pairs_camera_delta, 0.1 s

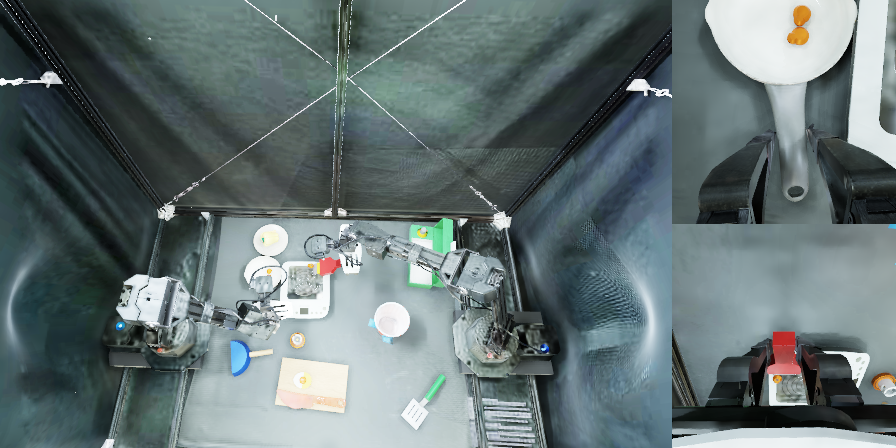R 35 115 1232, -12 44 89, 5 90 -44, 22. L -218 248 1238, -18 -13 98, 98 -10 16, 23. Camera 1263, 3 -43 -90

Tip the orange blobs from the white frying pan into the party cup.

R: position x=-22 y=-2 z=+1 rotation rx=-0.3 ry=-0.5 rz=-0.3 grip=-22 | L: position x=+0 y=+0 z=+0 rotation rx=+0.0 ry=+0.0 rz=+0.1 grip=-23
